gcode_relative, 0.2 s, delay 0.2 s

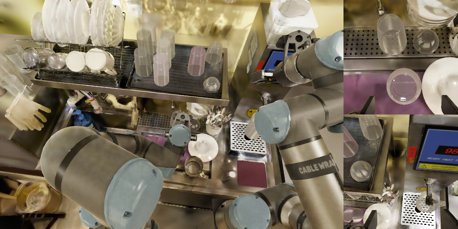R 376 -306 552, 49 0 -87, 0 -100 0, 88. L 352 -29 166, 42 -4 -90, -10 -99 0, 88. Camera -100 5 1090, 53 1 -85, 4 -100 1

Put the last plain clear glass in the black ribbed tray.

T2 G91 G1 X0.3 Y-0.1 Z0.5 A0.0 B0.0 C0.0 S87.5
